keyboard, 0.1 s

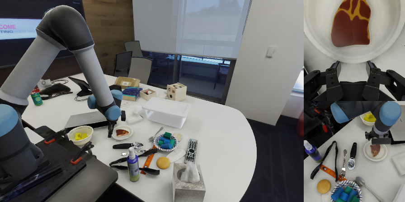R -288 634 773, -26 96 -6, 22 0 -98, 50. Camera 658, 0 46 89, 100 1 0

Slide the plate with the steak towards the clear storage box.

> d6 w2 e1
